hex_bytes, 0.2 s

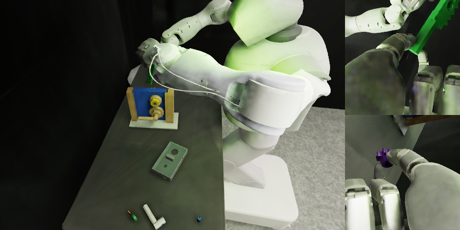R -94 703 1023, -3 59 -81, 25 -78 -58, 13, tips -47 -80 195, -45 -101 195, -29 -73 101, -9 -76 96, 11 -84 87. L -69 412 737, 2 72 69, -90 -28 33, 13, tips -41 85 192, -42 107 192, -23 80 98, -2 81 92, 15 86 84. Camera 826, 0 72 70, 100 0 0

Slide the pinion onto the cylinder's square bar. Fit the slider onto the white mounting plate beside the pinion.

80283C82F7AB7E2843FFF80080080080080080080080080080080080080080080078581E84E7DD7AB7B6FFF800800800800800800800800800800800800800800800
